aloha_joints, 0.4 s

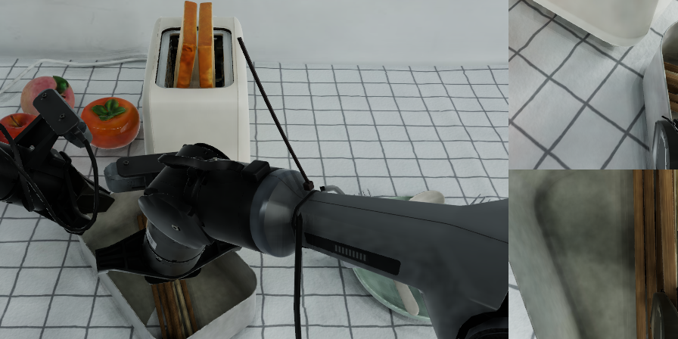R joints 50 135 -108 -13 44 44, 374 117 30, 35 22 -91, 30 -95 -11, 5. L joints 4 115 -69 -65 39 104, 452 199 56, 41 -53 -74, -79 -62 1, 2. Camera 12 30 520, 73 -2 -68, -1 -100 2
[0.061, 2.009, -1.205, -1.132, 0.683, 1.818, 0.02, 0.878, 2.348, -1.891, -0.220, 0.769, 0.768, 0.05]

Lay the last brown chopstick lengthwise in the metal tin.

[0.061, 2.009, -1.205, -1.132, 0.683, 1.818, 0.00, 0.876, 2.348, -1.882, -0.234, 0.747, 0.770, 0.00]
